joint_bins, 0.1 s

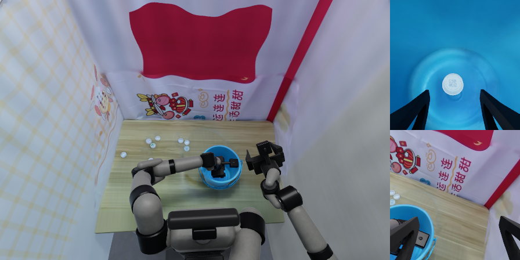R joints -153 120 -125 -142 78 40 11, 281 -246 429, 93 6 -35, 17 -94 29, 89. L joints -45 12 -74 -104 15 64 -32, 336 -139 70, -1 -35 -94, -100 6 -1, 56. Camera -106 23 1179, 54 -2 -84, -5 -100 -1

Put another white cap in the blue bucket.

128 128 128 128 128 128 128 253 121 129 134 119 134 138 126 161
